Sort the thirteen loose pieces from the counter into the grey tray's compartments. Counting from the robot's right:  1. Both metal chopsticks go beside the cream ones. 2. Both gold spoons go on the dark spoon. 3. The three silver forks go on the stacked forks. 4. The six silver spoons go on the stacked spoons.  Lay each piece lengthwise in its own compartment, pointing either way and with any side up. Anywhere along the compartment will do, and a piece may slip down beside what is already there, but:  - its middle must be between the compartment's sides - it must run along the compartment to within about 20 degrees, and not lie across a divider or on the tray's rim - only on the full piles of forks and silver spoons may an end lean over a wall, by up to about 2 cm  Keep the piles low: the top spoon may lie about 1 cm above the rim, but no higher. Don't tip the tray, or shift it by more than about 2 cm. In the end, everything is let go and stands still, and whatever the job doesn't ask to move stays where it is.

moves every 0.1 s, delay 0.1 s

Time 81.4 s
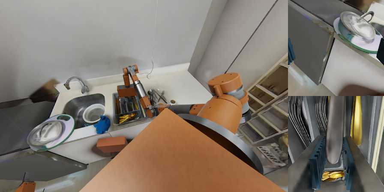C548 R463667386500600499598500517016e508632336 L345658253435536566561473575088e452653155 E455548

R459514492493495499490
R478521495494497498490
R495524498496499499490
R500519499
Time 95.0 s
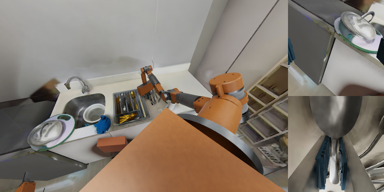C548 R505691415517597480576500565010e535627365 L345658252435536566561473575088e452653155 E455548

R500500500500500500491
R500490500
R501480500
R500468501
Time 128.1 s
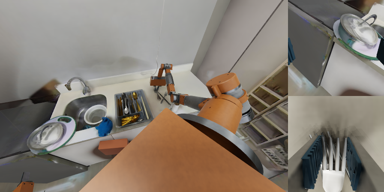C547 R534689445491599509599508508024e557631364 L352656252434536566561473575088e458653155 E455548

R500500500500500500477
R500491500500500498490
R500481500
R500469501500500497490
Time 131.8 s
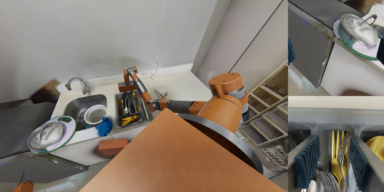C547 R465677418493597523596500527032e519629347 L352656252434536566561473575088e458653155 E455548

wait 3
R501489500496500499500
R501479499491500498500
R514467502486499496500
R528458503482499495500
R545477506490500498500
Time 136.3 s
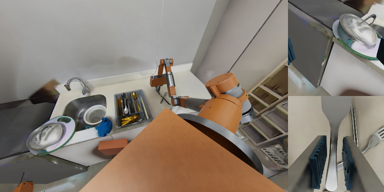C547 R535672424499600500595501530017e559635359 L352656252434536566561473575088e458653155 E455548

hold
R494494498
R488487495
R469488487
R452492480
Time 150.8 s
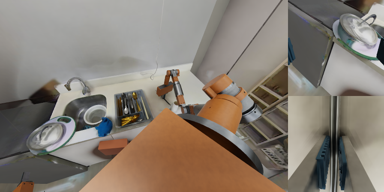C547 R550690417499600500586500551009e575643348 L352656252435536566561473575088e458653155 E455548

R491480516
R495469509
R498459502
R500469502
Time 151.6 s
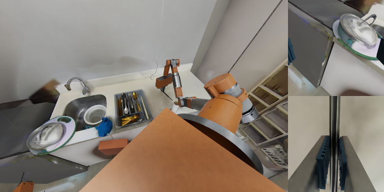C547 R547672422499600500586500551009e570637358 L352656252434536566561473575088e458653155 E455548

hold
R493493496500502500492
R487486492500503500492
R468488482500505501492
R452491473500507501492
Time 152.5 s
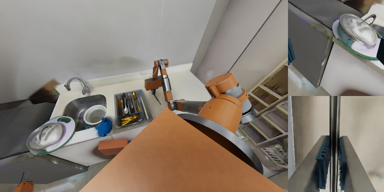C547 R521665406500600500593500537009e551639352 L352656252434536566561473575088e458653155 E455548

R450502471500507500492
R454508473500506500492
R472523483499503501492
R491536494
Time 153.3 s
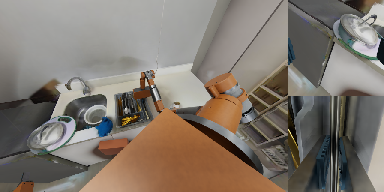C547 R500681393499600500596501528009e538644337 L352656252434536566561473575088e458653155 E455548

R500508499500500500514
R499502500500500500507
hold
hold
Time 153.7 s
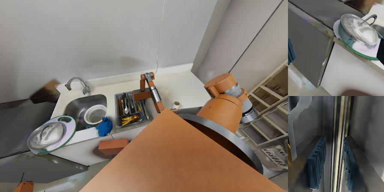C547 R499684393499600500596501528018e539645335 L352656252434536566561473575088e458653155 E455548

hold
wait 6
R501489500
R500478499
R497459501
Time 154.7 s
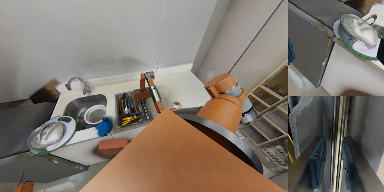C547 R499681393499600499596501528017e538644337 L352656252434536566561473575088e458653155 E455548

R496444500
R482443500508500502527
R468445499516500504527
R462448496518500505540
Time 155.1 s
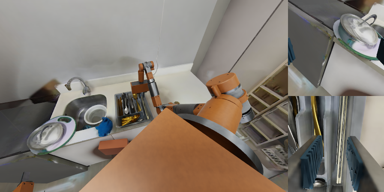C547 R495658393498600508596500527032e531638343 L352656252434536566561473575088e458653155 E455548

R460452495517500505530
R463455495515500505533
R466458496514499505521
R476471497510499503514
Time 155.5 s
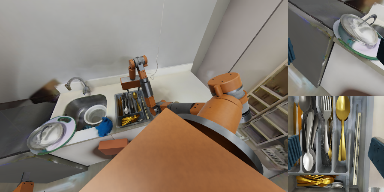C547 R479638391491595531596500527079e520633341 L352656252434536566561473575088e458653155 E455548

R486483497506500502505
R493492499503500501500
R498498500
hold
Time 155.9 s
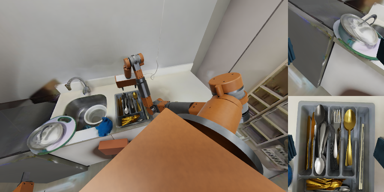C547 R474631390488591539596501527088e516631341 L352656252434536566561473575088e458653155 E455548

hold
hold
hold
hold
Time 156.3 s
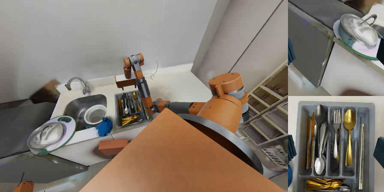C547 R474631390488591539596501527088e516631341 L352656252434536566561473575088e458653155 E455548

hold
hold
hold
hold
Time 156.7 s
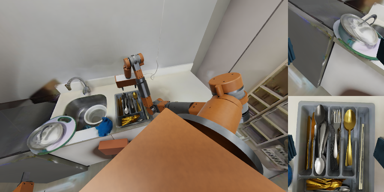C547 R474631390488591539596501527088e516631341 L352656252434536566561473575088e458653155 E455548

hold
hold
hold
hold
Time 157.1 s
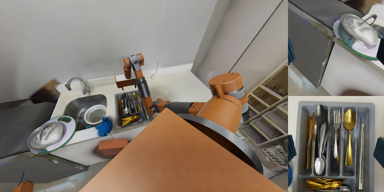C547 R474631390488591539596501527088e516631341 L352656252434536566561473575088e458653155 E455548

done
